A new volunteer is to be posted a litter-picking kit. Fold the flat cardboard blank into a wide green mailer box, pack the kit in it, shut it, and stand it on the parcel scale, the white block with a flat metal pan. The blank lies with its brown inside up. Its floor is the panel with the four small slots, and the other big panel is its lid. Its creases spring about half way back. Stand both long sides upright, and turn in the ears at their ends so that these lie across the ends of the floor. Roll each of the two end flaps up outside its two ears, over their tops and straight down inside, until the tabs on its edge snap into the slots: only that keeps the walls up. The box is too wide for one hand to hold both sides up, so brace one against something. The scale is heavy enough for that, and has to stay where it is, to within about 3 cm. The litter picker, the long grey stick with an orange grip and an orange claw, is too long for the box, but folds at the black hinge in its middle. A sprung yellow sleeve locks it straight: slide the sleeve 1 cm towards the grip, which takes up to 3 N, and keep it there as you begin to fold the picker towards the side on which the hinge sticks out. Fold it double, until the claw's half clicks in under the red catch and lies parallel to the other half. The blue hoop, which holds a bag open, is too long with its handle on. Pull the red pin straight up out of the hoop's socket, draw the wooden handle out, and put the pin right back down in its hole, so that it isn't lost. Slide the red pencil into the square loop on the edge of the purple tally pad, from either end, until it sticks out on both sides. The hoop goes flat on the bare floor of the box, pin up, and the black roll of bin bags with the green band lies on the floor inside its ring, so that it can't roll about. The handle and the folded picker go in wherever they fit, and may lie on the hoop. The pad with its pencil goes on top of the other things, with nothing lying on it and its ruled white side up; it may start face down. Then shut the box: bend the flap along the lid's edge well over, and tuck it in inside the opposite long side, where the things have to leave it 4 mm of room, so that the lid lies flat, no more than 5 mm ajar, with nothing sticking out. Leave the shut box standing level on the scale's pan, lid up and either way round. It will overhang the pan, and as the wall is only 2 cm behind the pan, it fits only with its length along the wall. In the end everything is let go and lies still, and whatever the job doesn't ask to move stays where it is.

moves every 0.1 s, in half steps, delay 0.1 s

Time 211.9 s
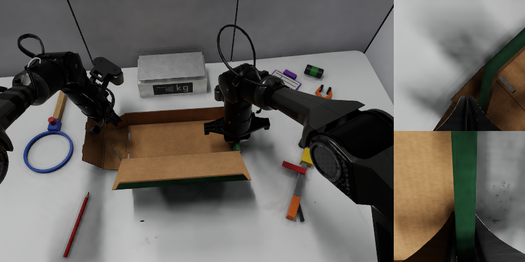C557 R523668348501600500600499508008 L447661358515598515577498436000

L508476445492476499500
L502462460487452494500
L495452469479432490500
L492450467475424487500
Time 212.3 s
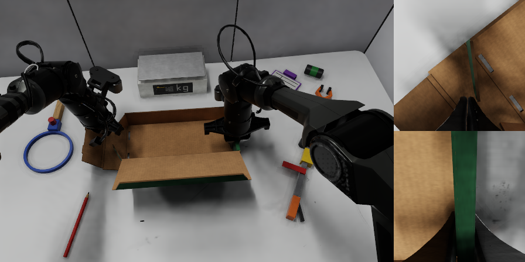C557 R523668349501600500600499508008 L449658350514598511586494449000

L489448469473420485500
L489444475476418483500
L470450479478432479500
L454458479483446474500
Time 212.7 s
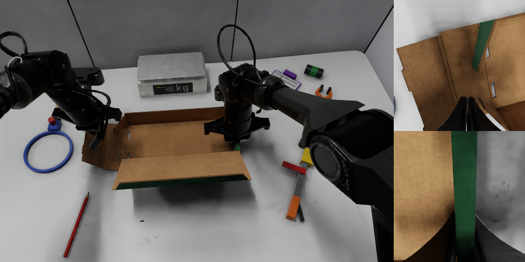C557 R523668349501600500600499508008 L447652345518598502598482492000

L419480483494472465500
L395498482501492458500
L425520488506502464500
L467534492505504476500
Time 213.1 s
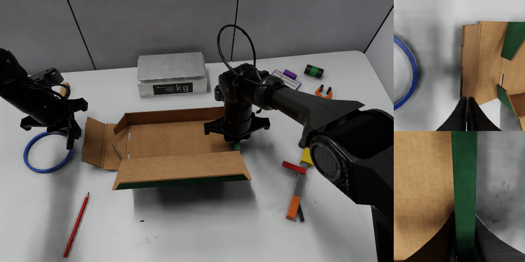C557 R523668349501600500600499508008 L436649343534594502594466511000

L507550495502504484500
L522558498502504486500
L532558504503502492500
L540556504
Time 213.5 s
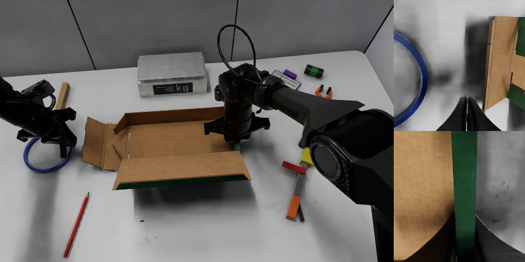C557 R523668349501600500600499508008 L432656341546589502588454509000

L550552505
L560550505
L550534503
L540518502
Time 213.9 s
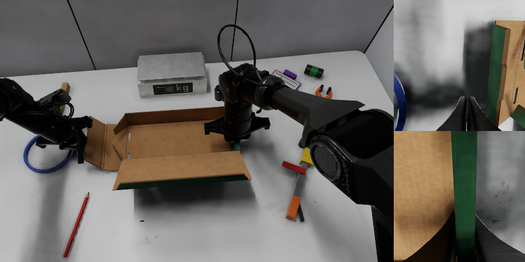C557 R523668349501600500600499509008 L439664343546589503588454508000

L542510501496494498500
L544508501494488499500
L538504500492486497500
L528502499494488495500
